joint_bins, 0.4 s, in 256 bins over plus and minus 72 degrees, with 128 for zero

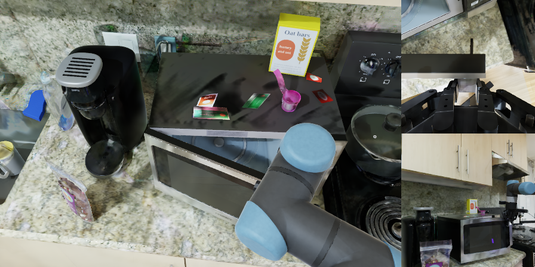R joints -229 -98 103 -103 -89 -8, 408 -257 246, 10 -9 -99, -66 -75 0, 24. Camera 141 -5 920, 60 -16 -78, -26 -97 0

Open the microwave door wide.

134 114 137 133 124 152 0
